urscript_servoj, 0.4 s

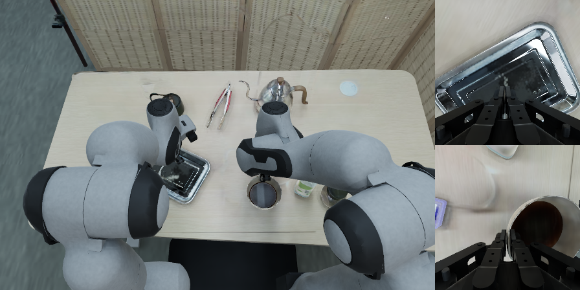R joints 9 3 12 -146 5 136 61, 371 -94 95, -23 -1 -97, -97 -1 23, 5. L joints 5 6 -9 -148 1 153 6, 445 218 81, 0 0 -100, -83 -56 0, 2. Camera -32 53 1140, 45 1 -89, 2 -100 0
servoj([0.1514, 0.0544, 0.2054, -2.5403, 0.0909, 2.3741, 1.0697]) # right
rq_move(239) # right
servoj([0.0823, 0.0965, -0.1505, -2.5802, 0.0214, 2.6768, 0.1080]) # left
rq_move(250) # left

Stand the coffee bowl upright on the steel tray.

rq_move(254) # right
servoj([0.0348, 0.2522, -0.1352, -2.5215, 0.0867, 2.7724, 0.0142]) # left
rq_move(255) # left
